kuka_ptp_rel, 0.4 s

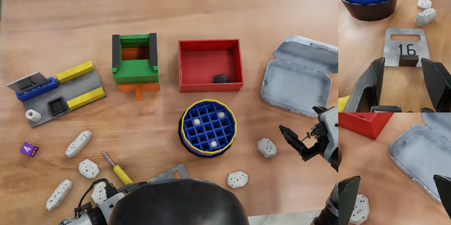R joints -7 -21 -42 -30 -15 51 82, 239 -270 92, 72 34 -60, 42 -91 -2, 82. L joints 32 67 -22 -34 -17 -14 -18, 97 64 38, 36 -82 -44, -91 -40 1, 42. Camera 113 16 689, 25 -1 -97, -4 -100 0

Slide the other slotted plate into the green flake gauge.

R: GRIP(81.8)
L: PTP_REL {A1 -0.07, A2 -0.20, A3 -0.13, A4 0.30, A5 0.16, A6 -0.23, A7 -0.08}
L: GRIP(42.0)
